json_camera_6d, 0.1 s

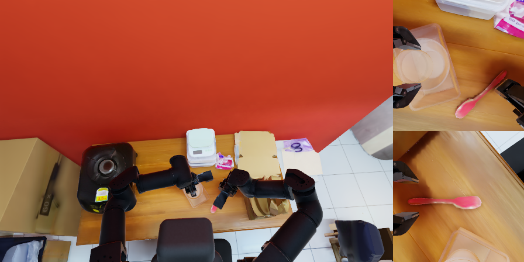R 167 342 1222, 1 47 89, -84 -48 26, 50. L -22 323 1213, 13 44 89, 27 85 -46, 57. Camera 1329, -1 -47 -88
{"right": {"position": [0.167, 0.342, 1.222], "rotation": [-0.542, 0.746, -0.387, -0.841, -0.476, 0.258], "gripper": 0.050}, "left": {"position": [-0.022, 0.323, 1.213], "rotation": [0.954, -0.299, 0.009, 0.269, 0.846, -0.460], "gripper": 0.057}}

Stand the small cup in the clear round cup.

{"right": {"position": [0.167, 0.342, 1.222], "rotation": [-0.542, 0.746, -0.387, -0.841, -0.476, 0.258], "gripper": 0.050}, "left": {"position": [-0.014, 0.322, 1.214], "rotation": [0.953, -0.303, 0.011, 0.274, 0.845, -0.459], "gripper": 0.054}}
